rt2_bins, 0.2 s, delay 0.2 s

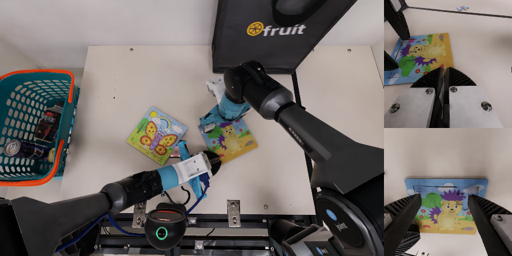R 321 -121 30, -5 2 -100, 43 -90 -4, 79. L 201 -95 21, 32 -80 -50, -93 -36 -2, 4. Camera 143 -26 585, 28 1 -96, 1 -100 -1

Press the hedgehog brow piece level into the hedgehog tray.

0 127 127 125 130 125 128 39 128 128 128 128 128 128 246
